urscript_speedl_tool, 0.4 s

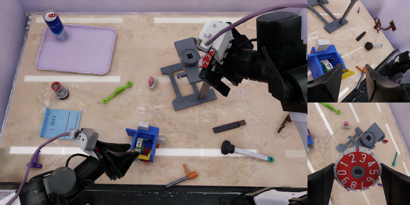R 131 547 317, -60 60 53, 45 -29 84, 75. L -81 712 146, 72 13 68, 62 -56 -54, 38. Camera 907, -2 93 37, 100 2 0

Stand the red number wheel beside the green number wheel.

speedl(in_tool([0.067, -0.093, -0.002, 0.00, 0.29, -0.16]), a=5) # right
rq_move(153) # right
speedl(in_tool([0.001, -0.001, 0.000, 0.01, -0.01, 0.00]), a=5) # left
rq_move(141) # left
